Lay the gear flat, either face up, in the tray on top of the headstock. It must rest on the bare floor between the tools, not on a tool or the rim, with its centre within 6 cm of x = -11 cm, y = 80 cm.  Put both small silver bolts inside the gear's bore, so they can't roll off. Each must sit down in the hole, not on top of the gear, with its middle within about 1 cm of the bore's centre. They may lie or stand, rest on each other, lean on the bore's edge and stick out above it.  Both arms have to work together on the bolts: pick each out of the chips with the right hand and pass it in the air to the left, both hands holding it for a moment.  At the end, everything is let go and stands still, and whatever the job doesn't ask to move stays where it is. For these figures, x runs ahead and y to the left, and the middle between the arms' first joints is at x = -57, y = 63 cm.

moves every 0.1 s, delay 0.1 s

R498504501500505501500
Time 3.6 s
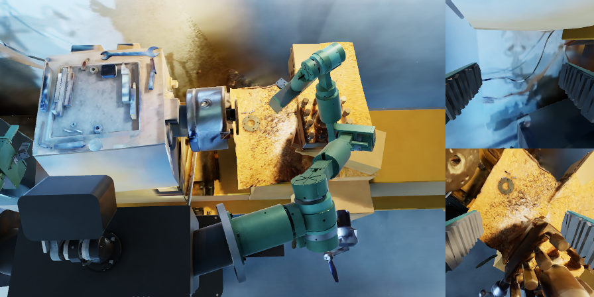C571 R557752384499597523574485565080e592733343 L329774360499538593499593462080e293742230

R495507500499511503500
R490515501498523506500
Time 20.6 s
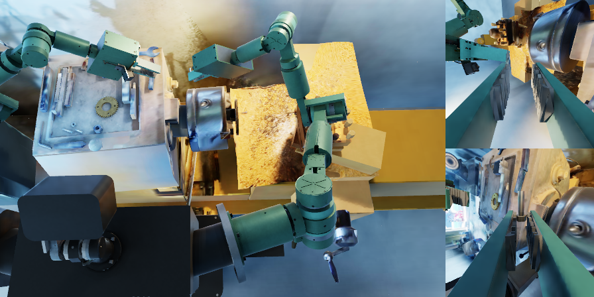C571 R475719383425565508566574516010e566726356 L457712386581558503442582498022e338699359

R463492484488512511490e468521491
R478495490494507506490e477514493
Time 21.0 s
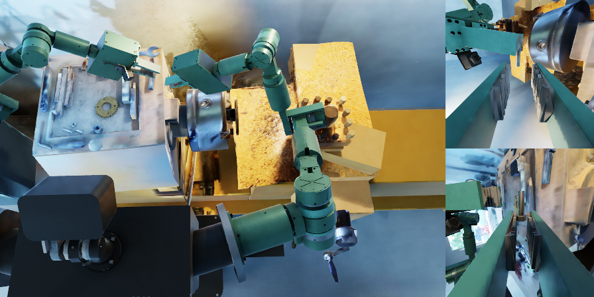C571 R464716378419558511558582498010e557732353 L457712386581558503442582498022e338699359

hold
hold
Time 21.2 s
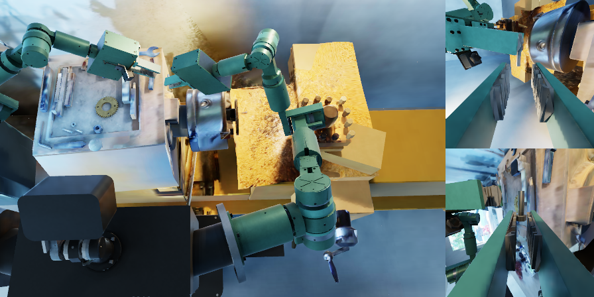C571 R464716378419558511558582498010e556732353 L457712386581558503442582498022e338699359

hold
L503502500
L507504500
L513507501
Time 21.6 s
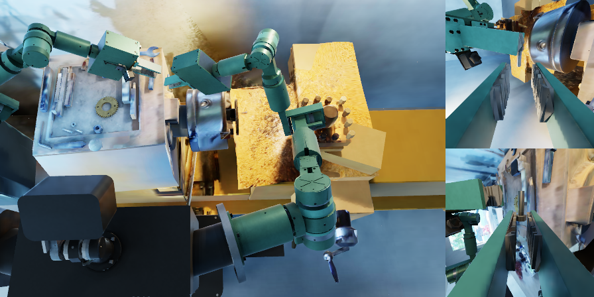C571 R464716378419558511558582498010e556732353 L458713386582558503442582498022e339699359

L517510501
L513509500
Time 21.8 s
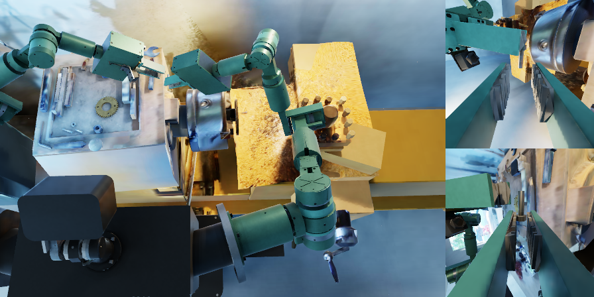C571 R464716378419558511558582498010e556732353 L462715387582558503442582498022e342700359

L509507500
L505503500500500499477
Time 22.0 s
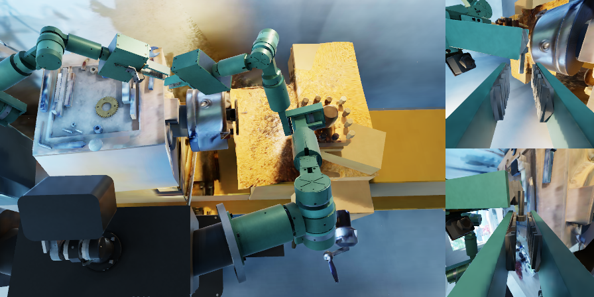C571 R464716378419558511558582498010e556732353 L463716387581558503442582498022e344701358

L501501499500500499477
L500500500500500500487
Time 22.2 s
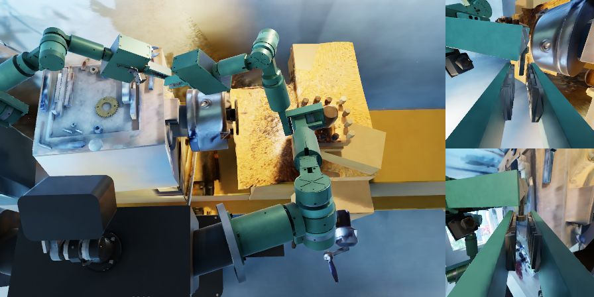C571 R464716378419558511558582498010e556732353 L464717386582557503443582499006e344701358

L500500500500500500494
L500500500500500500494
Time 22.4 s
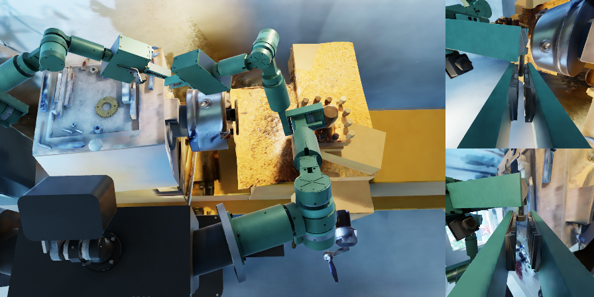C571 R464716378419558511558582498010e556732353 L464717386582557503443582499006e344701358

L500500500500500500494
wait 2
R500501500500500500514
R500500500500500500512
R506496498500500499507
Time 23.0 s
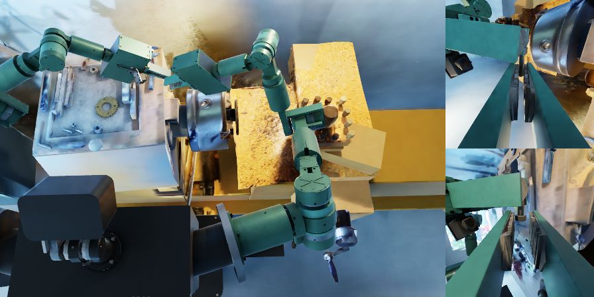C571 R464716378419558510558582498022e556732353 L464717386582558503442582498005e344701358

R512491496501500499500
R530494502507493494500 L491499500499499502495
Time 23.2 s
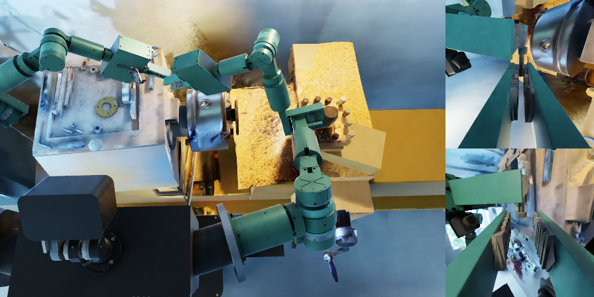C571 R466714377419558510558581498022e558730354 L464717386582558503442582499005e344701358

R546498508512486488500 L482497500497498504495
R553508518516482484500 L463500500490490510495
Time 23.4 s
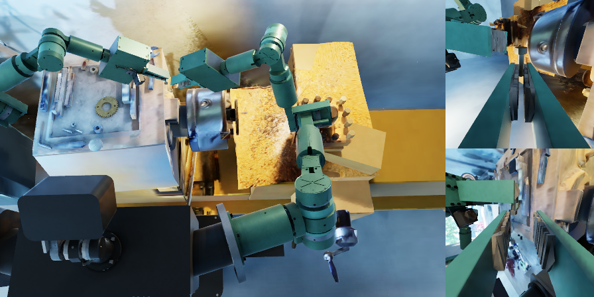C571 R476714379423564507564576513022e564726356 L461717386580560503440580496005e342700359

R555517525519478481500 L446504498484483515495
R555521527519477480500 L446512497479476518495
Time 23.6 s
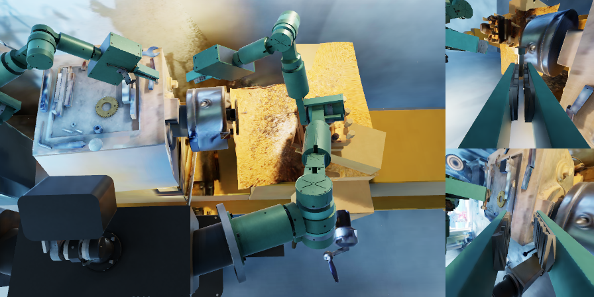C571 R487718385432573506569562536022e571720358 L449718385572569504433571477005e337697359

R554521528519478480500 L450520495474469521495
R553522529516476481500 L453522495476466521495
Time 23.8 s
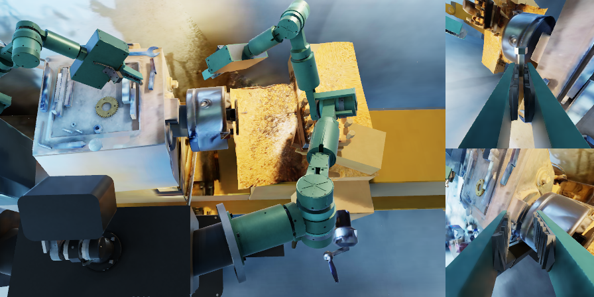C571 R499723391442581506569545557022e577714359 L438722384560580505434553447005e335693359

R553522528513473481500 L454521494478465521495
R554522528511472481500 L454522494482463521495
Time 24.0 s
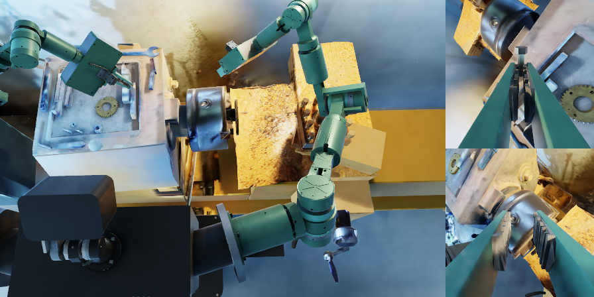C571 R510728398453588504559528576022e581709360 L428727382545589504445531422005e335690360

R553522528509472482500 L455522494486461521495
R547532525507474483500 L456528495488464519495
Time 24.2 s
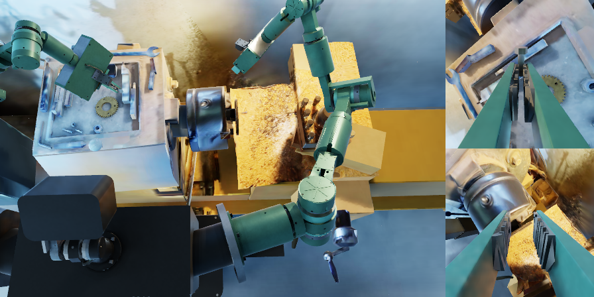C571 R522733404465594502543514589022e583704360 L417732380529596504469514406005e335688360

R541541522507475484500 L457533496490466518495
R530550516505478487500 L471527498494478513495
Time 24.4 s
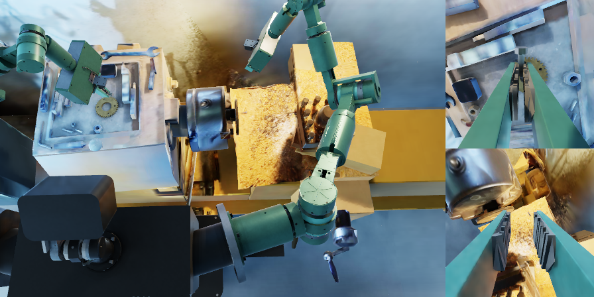C571 R531741409476597502525504597022e585702360 L408738379515599502494503400005e335689360

R521557512504482490500 L484519500498490507495
R513562507503485492500 L493509500499495502495
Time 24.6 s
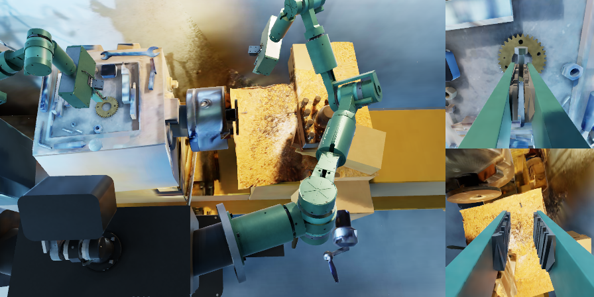C571 R535753412484599503511499599022e585705359 L405743379510600501502501400005e335690360

R508563504501488494500e495529492 L499502500
R504564502501490495500e492530492
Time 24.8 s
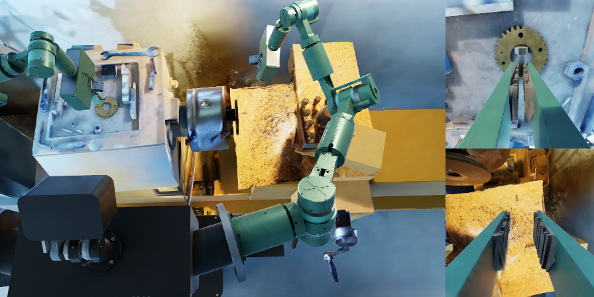C571 R538767413489599503501497600022e585711357 L404744379509600500503500400005e335691360

R500564500501491496500
R499563499500491496500
